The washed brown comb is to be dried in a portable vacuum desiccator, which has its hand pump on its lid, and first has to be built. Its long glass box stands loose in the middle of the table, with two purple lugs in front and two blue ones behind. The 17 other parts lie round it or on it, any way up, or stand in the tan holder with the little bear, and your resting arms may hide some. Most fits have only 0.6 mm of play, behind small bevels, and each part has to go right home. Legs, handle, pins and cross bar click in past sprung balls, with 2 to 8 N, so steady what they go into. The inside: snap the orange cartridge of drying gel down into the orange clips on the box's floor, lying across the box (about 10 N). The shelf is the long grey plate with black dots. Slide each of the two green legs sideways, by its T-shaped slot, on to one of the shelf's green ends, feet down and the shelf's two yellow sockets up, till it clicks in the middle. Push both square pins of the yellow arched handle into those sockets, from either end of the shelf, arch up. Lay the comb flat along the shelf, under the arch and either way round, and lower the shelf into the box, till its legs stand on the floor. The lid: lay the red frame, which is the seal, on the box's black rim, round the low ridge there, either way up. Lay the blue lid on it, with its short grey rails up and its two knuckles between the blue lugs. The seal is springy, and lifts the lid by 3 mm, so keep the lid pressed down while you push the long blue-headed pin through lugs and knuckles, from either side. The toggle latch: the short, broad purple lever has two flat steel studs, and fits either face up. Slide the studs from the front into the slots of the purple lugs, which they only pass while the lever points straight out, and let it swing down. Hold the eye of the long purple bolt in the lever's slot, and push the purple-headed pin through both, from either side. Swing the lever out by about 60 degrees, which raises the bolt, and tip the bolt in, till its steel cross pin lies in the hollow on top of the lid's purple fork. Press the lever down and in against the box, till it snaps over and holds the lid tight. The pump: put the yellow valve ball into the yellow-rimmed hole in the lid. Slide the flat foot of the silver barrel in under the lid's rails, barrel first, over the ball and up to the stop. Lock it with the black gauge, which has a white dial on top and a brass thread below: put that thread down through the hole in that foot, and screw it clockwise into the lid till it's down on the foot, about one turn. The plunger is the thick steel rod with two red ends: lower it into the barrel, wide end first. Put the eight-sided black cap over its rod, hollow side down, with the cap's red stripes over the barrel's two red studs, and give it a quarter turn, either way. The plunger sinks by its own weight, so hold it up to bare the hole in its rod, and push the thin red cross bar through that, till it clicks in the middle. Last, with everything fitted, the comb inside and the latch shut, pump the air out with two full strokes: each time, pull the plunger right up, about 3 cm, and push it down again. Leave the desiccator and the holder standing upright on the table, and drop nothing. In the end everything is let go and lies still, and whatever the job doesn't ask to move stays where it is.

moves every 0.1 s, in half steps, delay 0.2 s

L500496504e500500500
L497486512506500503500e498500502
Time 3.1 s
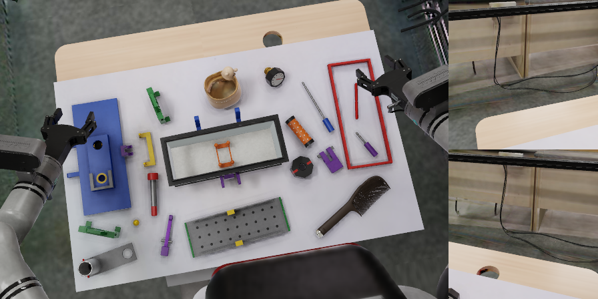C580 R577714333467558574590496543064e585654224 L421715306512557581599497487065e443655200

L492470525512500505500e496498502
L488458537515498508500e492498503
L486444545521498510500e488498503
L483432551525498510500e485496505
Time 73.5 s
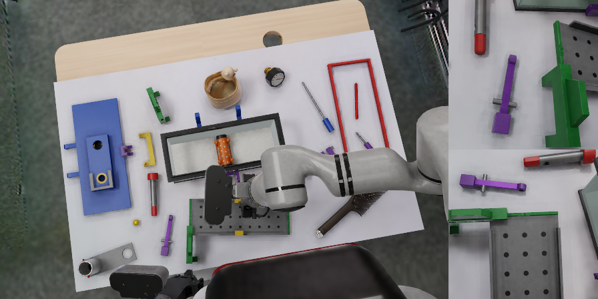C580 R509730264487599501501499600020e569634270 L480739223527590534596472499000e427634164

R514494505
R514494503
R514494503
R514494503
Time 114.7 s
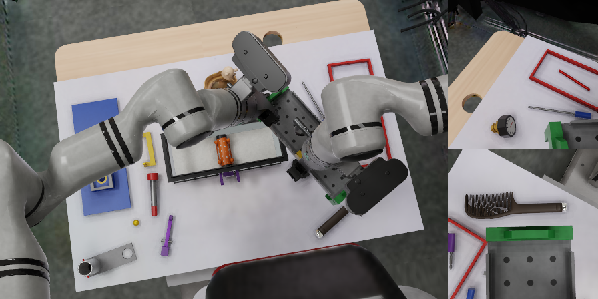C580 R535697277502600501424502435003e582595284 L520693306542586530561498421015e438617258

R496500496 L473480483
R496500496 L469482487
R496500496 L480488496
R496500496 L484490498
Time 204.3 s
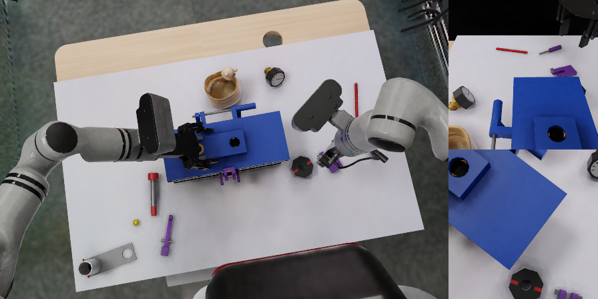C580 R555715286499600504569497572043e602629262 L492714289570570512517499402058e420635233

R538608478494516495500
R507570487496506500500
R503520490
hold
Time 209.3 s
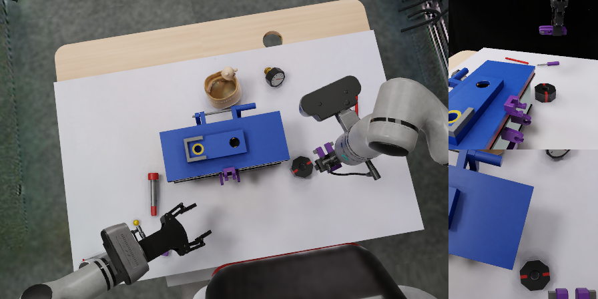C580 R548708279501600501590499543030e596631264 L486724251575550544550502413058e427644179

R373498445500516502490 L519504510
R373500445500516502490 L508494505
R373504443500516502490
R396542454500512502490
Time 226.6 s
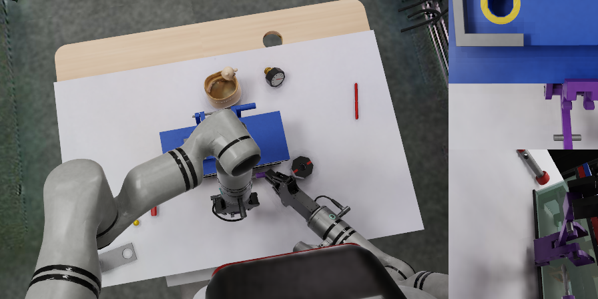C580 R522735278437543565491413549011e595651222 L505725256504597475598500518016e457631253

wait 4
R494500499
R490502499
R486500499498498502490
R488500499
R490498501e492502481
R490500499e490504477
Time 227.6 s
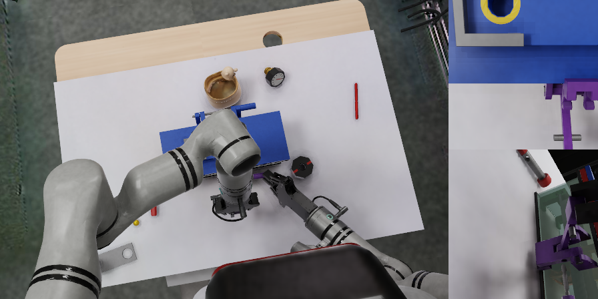C580 R521735278437544564490414549011e594651221 L505725256504597475598500518016e457631253

R489502493
R488500497
R488500497
R486500497
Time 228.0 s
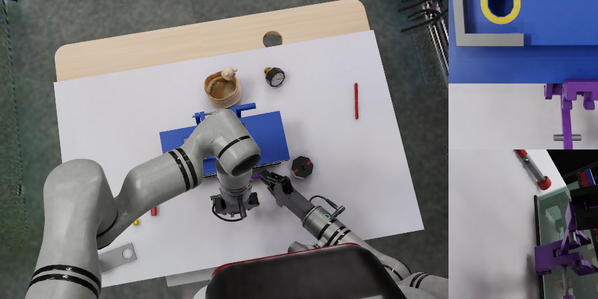C580 R519735278436543564490414549011e593652219 L505725256504597475598500518016e457631253

R486500497
R490500497e489502485
R490502497e487504485
R486502495
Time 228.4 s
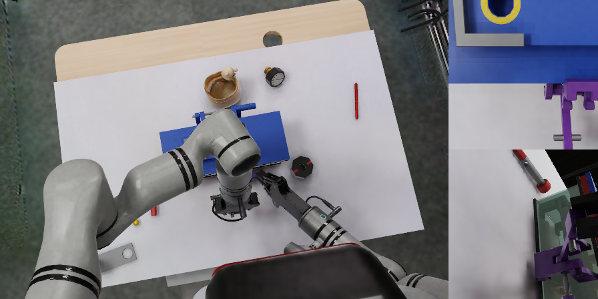C580 R517735277436543564490413549011e592652218 L505725256504597475598500518016e457631253

R486502495
R490500497
R492500497
R492500497
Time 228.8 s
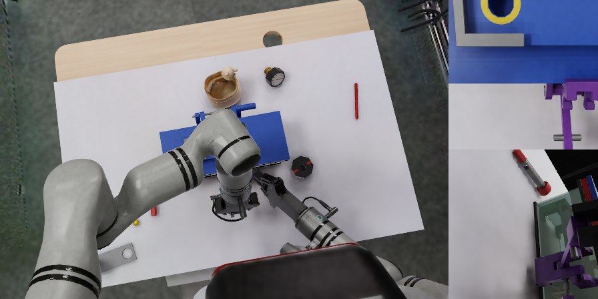C580 R515735277437543564491413549011e591652216 L505725256504597475598500518016e457631253

R488500497
R484500496
R486500497
R488500497
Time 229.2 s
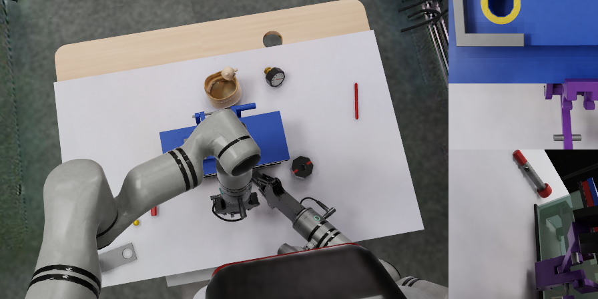C580 R514735277437543564490413549011e590653216 L505725256504597475598500518016e457631253

R488500497
R488500497
R488500497
R492500497
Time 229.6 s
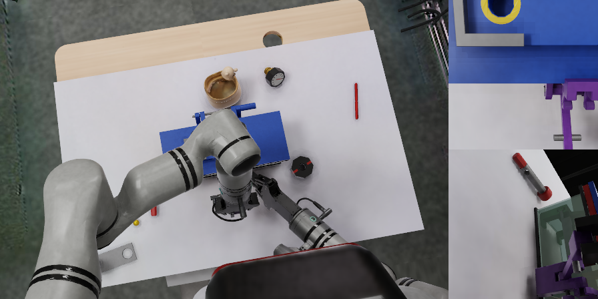C580 R512735276437543564490413549011e589653215 L505725256504597475598500518016e457631253

R494500497
R496500498
hold
hold
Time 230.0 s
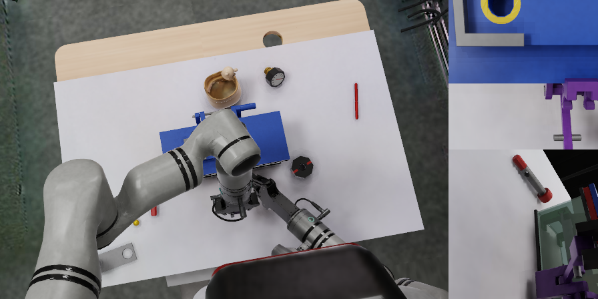C580 R511735276437543564490414549011e588653215 L505725256504597475598500518016e457631253

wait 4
R500500498500500500514
R502498498500500500508
R502498498500500500505
hold
R515494487
R526486478
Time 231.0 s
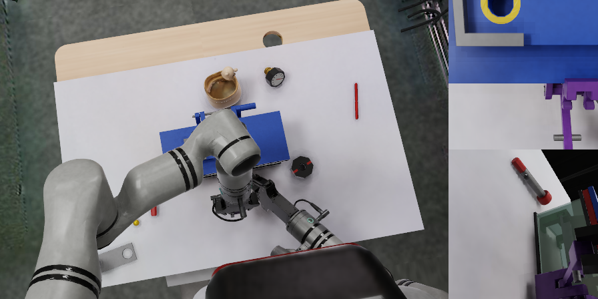C580 R511734276436543564491414549019e589653214 L505725256504597475598500518016e457631253

R530488477
R521494488
R517496490
R517492490
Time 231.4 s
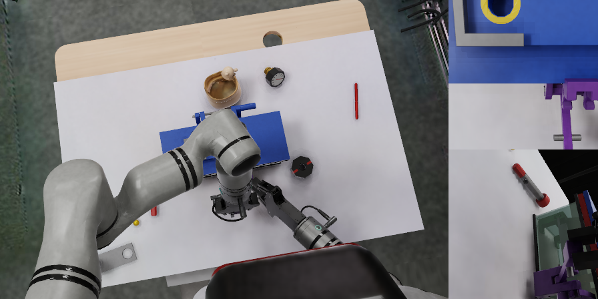C580 R514732272436543564491414549019e593651211 L505725256504597475598500518016e457631253

R517492490
R515494491
R513496493
R511496493
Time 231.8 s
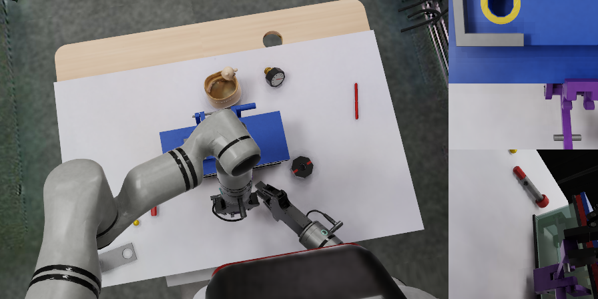C580 R517730270436543564491414550019e595649209 L505725256504597475598500518016e457631253

R511494493
R513494493
R510498497
R506500501e497498488
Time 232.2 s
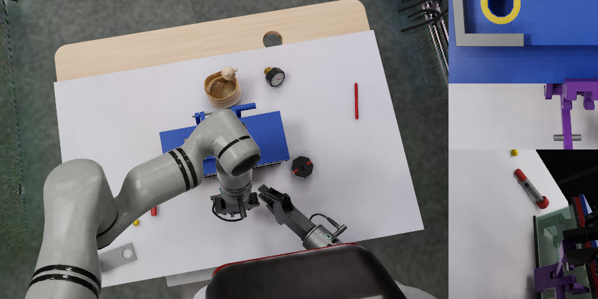C580 R518729268436543564491414550019e597648208 L505725256504597475598500518016e457631253

Re495500489
hold
hold
hold
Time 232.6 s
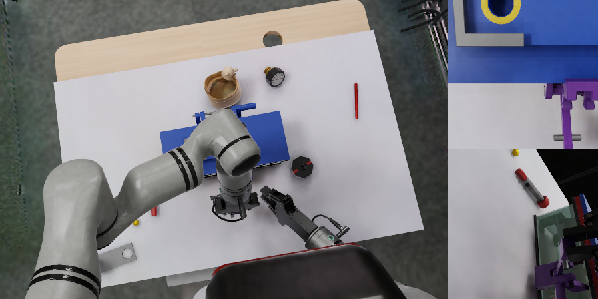C580 R519729267436544564490414549019e597648206 L505725256504597475598500518016e457631253

R499470506502498500500 L499492506506500501508
R499440510 L497484512514500501500
R507436509502498498500 L495482514516500502500
R504450522507488495500 L494484518518500504500
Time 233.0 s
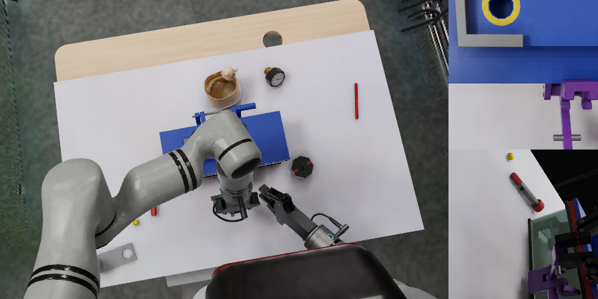C580 R518724268435542564490413548019e599646206 L505724256504598479598500519016e456630253

R498456542511480493500 L494482522520502504500e492474517
R498468540511482493500 L496486516514502503500e496474518
R494484544513480493500 L496486524516502504500
R489492555515474491500 L493484527522502504500
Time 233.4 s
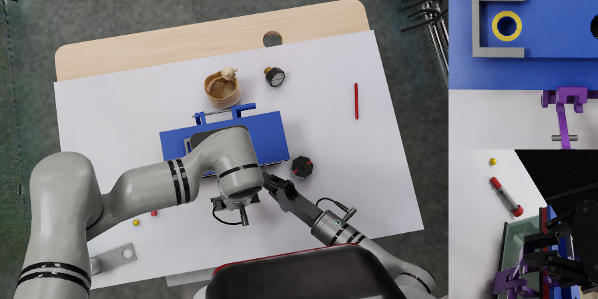C580 R517714274431541560484411542019e607642208 L504721259502600491598500519016e453628255

R485488567519468490500 L491484535524502504500
R485492567519468490500 L490486537524500504500
R492494541513482493500 L494492525516500504500
R491492535513484495500 L494500524512502503500e505484509
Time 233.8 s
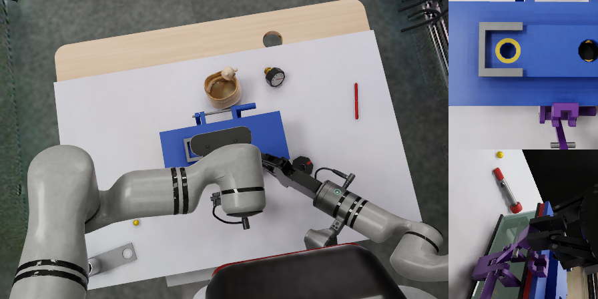C580 R515712285423540550472409530019e610641225 L504718264500600504598500519016e453625257

R490498537511480493500 L494506525514500503500e507484509
R492492545513482493500 L493506529516502504500
R496494526508488497500 L494502520510502501500
R496496520506490497500 L497500508
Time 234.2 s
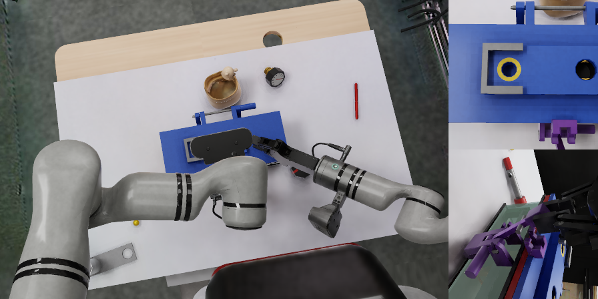C580 R513711293419539543465408518019e610639240 L503718268498599513598500519016e454623258

R496498522506490497500 L497502506
R496494524508490497500 L497502506
R496496518506492497500 L498502504
R496496516504494498500 L498502504e505490507
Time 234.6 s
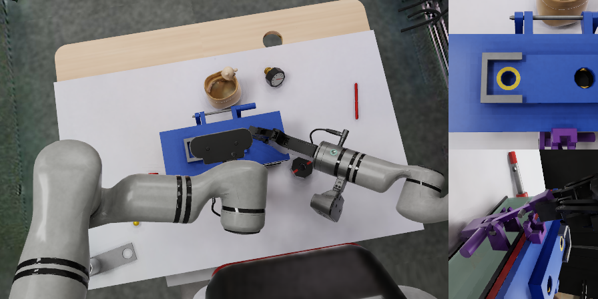C580 R511711297417539539462408512019e608636248 L503718269498599516598499518016e454623258

R499498514504494498500 L498502504e505488507
R499498512504494498500 L497500506
R497498512504494498500 L497500506
R497498512504496498500e495500506 L498500504
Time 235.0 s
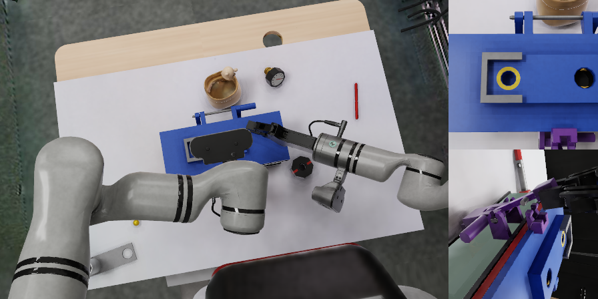C580 R511710299415539536460408507019e606635252 L503718269498599516598499518016e454622259

R497496508e498502498 L498502504
L498502504
L498500504
L498500504
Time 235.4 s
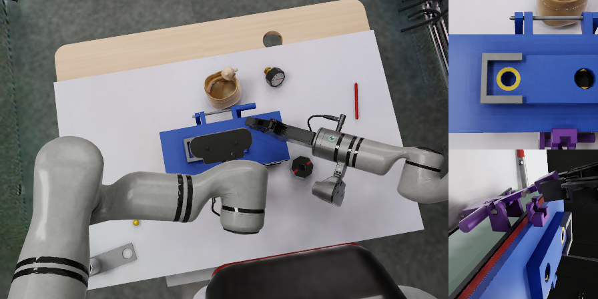C580 R510710301415539535460409504019e606635253 L503718269498599516598499518016e454622259

L498502504
L498502504
L498500504
L498500504
L500502496500500500490
L503502488
L504498484498500500490
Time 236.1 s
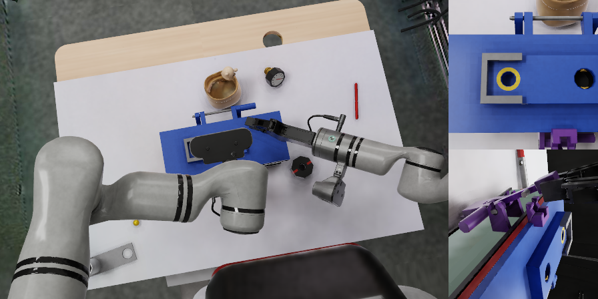C580 R510710301415539535460409505019e606635253 L503718269498599516598499518016e454622259

L504494480494502499490
L501490492482500496490
L499488506472500495490
L497490512471496493490
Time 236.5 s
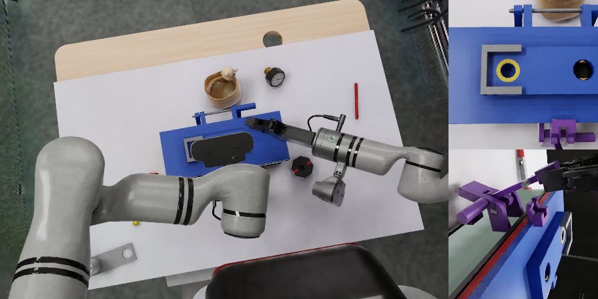C580 R510710301415539535460409505019e606635253 L503717267498599513599499517016e454621259

L499492512471496493490
L499496512474496496490
L501496508478496496490
L501496506482498496490
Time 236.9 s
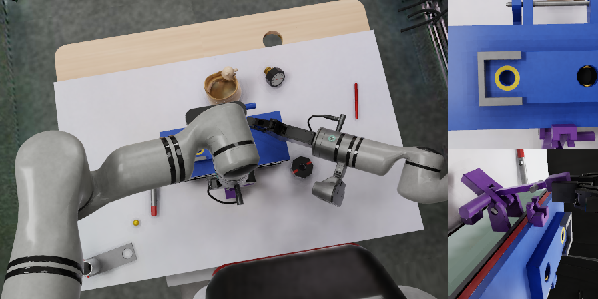C580 R510710301415539535460409505019e606635253 L502716270502600492599499517016e453619260

L501498506484498496490
L501498506484498498490
L502496504484498498490
L502496502488500499490
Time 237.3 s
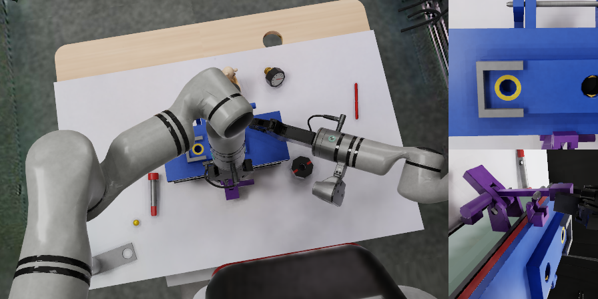C580 R510710301415539535460409505019e606635253 L502715272505598480598499518015e457619260

L502498500494500499490
hold
hold
hold
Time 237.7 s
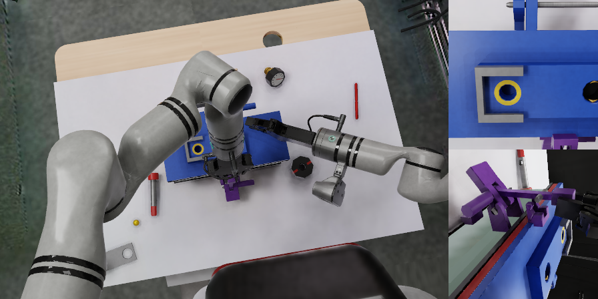C580 R510710301415539535460409505019e606635253 L502715273505596473598499518015e462619260

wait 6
L500500504500500500507
L499500508
L499500510
L499502510
L499502512
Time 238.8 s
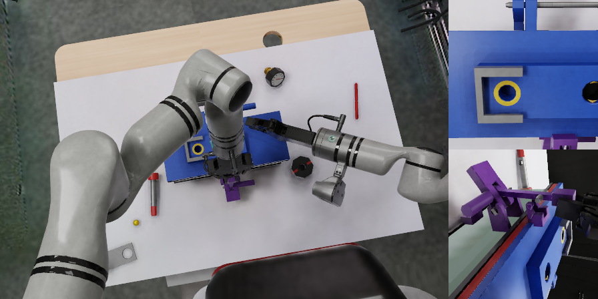C580 R510710301415539535460409505019e606635253 L502715273505596473598500518016e463618260

L499502514
L499502512
L499502510
L499502510
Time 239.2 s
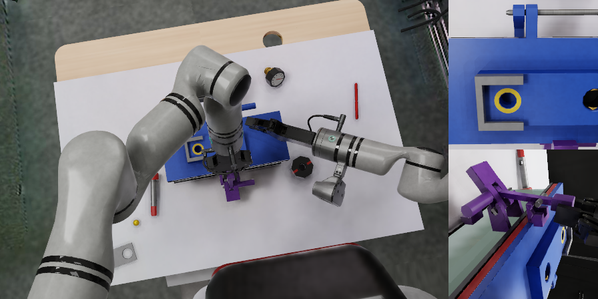C580 R510710301415539535460409505019e606635253 L501715275505596472598500518016e465618260

L499502512
L499502512
L499502512
L499504512
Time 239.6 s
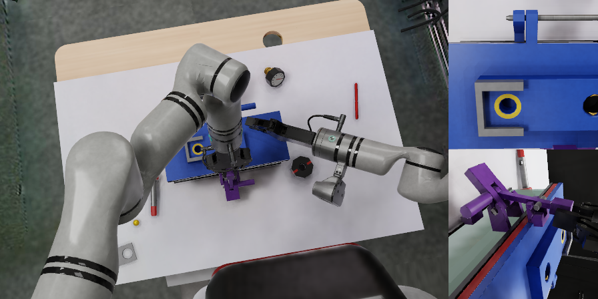C580 R510710301415539535460409505019e606635253 L501716276506596472598500518016e467618259

L499504512
L499502512
L499502512
L499502512
